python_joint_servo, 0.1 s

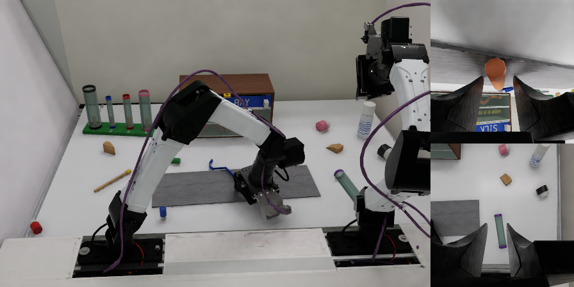R joints -9 52 74 -58 -8 -5, 241 -322 299, 81 1 -59, 1 -100 -1, 27. L joints -69 123 86 -55 -21 85, 226 -20 16, 31 16 -94, -43 90 1, 42. Camera -765 120 822, 83 -5 -55, -5 -100 0
right.servo_j([-0.160, 0.906, 1.286, -1.007, -0.145, -0.088])
right.gripper.move(0.027)
left.servo_j([-1.205, 2.147, 1.502, -0.953, -0.363, 1.487])
left.gripper.move(0.042)

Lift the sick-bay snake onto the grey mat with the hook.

right.gripper.move(0.028)
left.gripper.move(0.037)
